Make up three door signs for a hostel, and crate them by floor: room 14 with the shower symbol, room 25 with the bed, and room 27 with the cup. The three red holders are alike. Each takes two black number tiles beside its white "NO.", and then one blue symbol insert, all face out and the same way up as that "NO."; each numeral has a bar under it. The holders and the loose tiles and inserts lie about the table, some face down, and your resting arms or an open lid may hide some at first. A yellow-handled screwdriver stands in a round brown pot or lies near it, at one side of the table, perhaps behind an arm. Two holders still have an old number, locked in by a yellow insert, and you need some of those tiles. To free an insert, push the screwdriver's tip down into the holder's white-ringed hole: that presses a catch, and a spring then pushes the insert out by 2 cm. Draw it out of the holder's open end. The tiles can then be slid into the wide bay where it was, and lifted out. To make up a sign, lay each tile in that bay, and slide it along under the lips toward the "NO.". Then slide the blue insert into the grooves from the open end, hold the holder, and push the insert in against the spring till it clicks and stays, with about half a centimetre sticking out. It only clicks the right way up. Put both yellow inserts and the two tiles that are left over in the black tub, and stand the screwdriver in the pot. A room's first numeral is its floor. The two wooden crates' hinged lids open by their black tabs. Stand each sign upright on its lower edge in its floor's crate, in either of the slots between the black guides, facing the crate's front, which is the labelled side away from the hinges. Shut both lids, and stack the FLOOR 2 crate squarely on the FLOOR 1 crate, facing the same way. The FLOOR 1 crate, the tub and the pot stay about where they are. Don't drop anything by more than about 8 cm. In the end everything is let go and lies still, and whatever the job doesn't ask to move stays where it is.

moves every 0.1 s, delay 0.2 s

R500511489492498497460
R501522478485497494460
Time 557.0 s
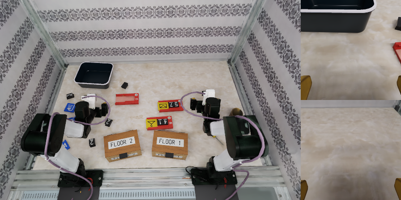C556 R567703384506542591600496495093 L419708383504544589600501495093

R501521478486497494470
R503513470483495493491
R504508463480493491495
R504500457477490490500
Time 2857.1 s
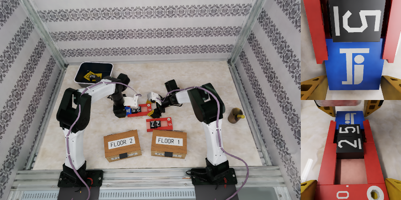C556 R490718377412548492491500600070 L457718374504600500507499400056

L503500500
L502501500
L502501500
L502501500500500500515
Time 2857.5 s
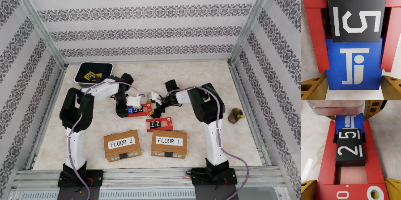C556 R490718377412548492491500600070 L458718374502600500508499400056

L502501500500500500515
L502501500500501500511
hold
hold
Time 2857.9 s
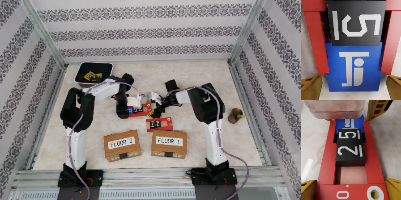C556 R490718377412548492491500600070 L459719374501600499508499400069

hold
L494493501
L489488501500499500500
L485487500501499495500
L482488498501500491500
L475489496501500483500
L474489494502501476500
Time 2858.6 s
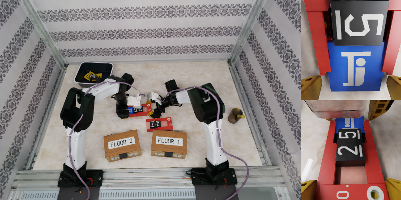C556 R490718377412548492491500600070 L457718375503600500509499400070

L478490495503502473460
L486490497505503472460
L498490498505505478473
L508493498505505483493
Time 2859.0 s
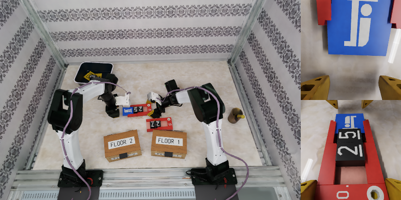C556 R490718377412548492491500600070 L447718374518598500513497401041

L513496498504505486500
L512496496503504489500
L511497495502504492500
L511498494502503493500
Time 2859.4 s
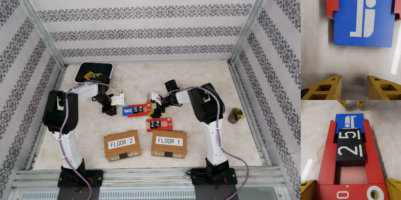C556 R490718377412548492491500600070 L446719375531595502512499401025

L512500493501503494500
L513502491500503495500
L514502491500503495500
L511502491499502495500
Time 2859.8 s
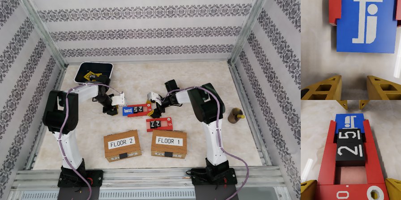C556 R490718377412548492491500600070 L448720376533594504511501401025

L508502491498501496500
L505502490498501496500
L505502490497501496500
L505502490497501496500
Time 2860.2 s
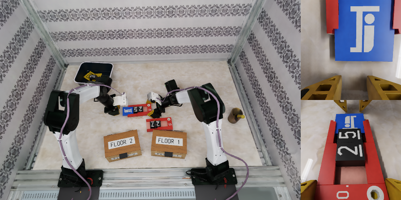C556 R490718377412548492491500600070 L449720376533594505509502400025

L505502490497501496500
L504502491498501497500
L503500494
L502499496
L500499496
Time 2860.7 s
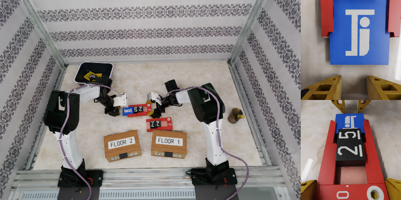C556 R490718377412548492491500600070 L451720375536593504509500400025

L499499497
L499500497
L499500498
L499499498
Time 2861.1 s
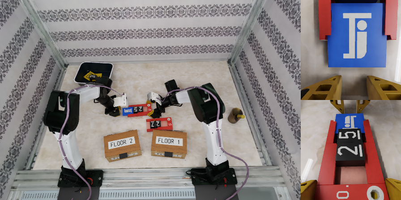C556 R490718377412548492491500600070 L451720374538593503508500400025

hold
L498500499
L498500500
L498499500
L498499500
L498500500
L498500500
L498500500
L503501500
L509501501
L515501501
L519501503
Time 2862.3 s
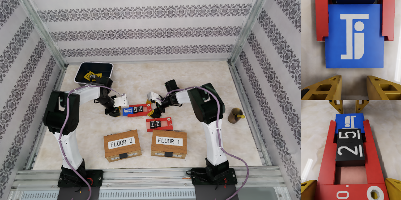C556 R490718377412548492491500600070 L452720374537593503508500400025

L514501505
L515501507
L519500507
L518500507500499497500
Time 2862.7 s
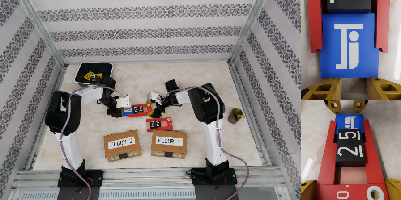C556 R490718377412548492491500600070 L454720373535594503508500400025

L520500508500499496500
L521500509500500495500
L521499510500500495500
L523499510500500495500
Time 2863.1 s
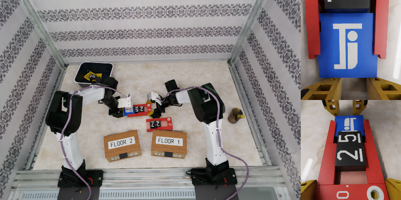C556 R490718377412548492491500600070 L456720372533594503508500400025

L524499510501500495500
L524499511501500494500
L523499511501500493500
L522499511501500493500
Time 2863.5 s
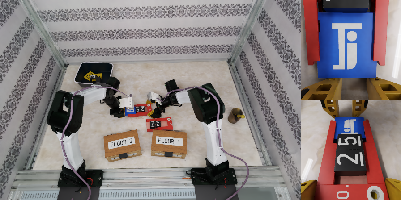C556 R490718377412548492491500600070 L457720372531595502509500400024

L521499511501501493500
L521499511501501493500
L520499511501501493500
L520499511501501493500
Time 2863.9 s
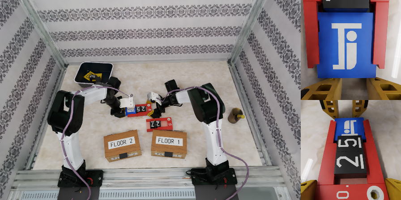C556 R490718377412548492491500600070 L458720372531595502509499400024

L517499509501501493500
L515499507501500493500
L512499505502500494500
L511499506502500494500
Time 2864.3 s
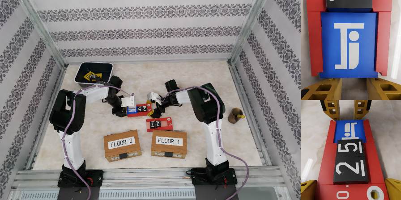C556 R490718377412548492491500600070 L460720373532595501509498400024

L511499506502501494500
L511499505502501494500
L510499505502501495500
L510499505502501495500
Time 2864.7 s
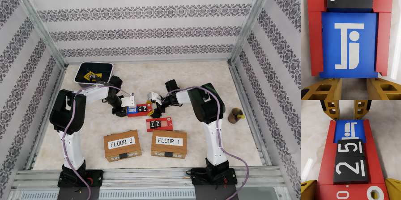C556 R490718377412548492491500600070 L460720373532595501509498400024

L510499505502501495500
L510500505502501495500
L510499505502501495500
L510499505502501495500
L510499505502501495500
L510499505502501495500
L510500505502501495500
L510499505502501495500
L499496505502500495500
L488493505502500495500
L480489504502500495500
L475486502502500497500
L472485499
L470484497503501502500
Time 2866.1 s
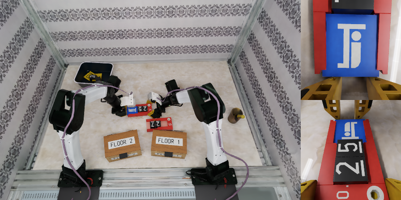C556 R490718377413548492491500600070 L459719374538592501510497401024

R502499501 L470477496503501503500
R503499502 L471469495502501504500
R503499502 L474474492501501505500
R503499502 L476479492500500506500
